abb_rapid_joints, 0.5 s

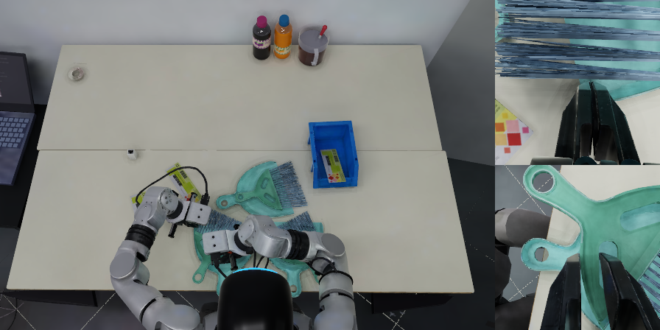R joints -68 -14 51 -16 20 80 56, 191 88 82, -21 51 -83, 97 21 -11, 14. L joints -55 54 -51 29 -7 -5 -78, 293 164 15, -10 -41 -91, -97 23 0, 0. Camera -30 0 1117, 41 3 -91, 2 -100 -2
T_ROB_R: MoveAbsJ [-68.1,-14.0,50.8,-16.2,19.6,79.6,56.5], vmax, fine, tool0;
T_ROB_R: g_MoveTo 14.0;
T_ROB_L: MoveAbsJ [-55.2,53.9,-50.8,29.2,-6.8,-5.2,-78.0], vmax, fine, tool0;
T_ROB_L: g_MoveTo 0.0;

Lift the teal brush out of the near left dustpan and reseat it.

T_ROB_R: MoveAbsJ [-68.7,-13.9,50.2,-16.0,20.1,79.6,57.0], vmax, fine, tool0;
T_ROB_R: g_MoveTo 0.0;
T_ROB_L: MoveAbsJ [-56.4,54.9,-54.3,29.1,-9.2,-4.9,-76.5], vmax, fine, tool0;
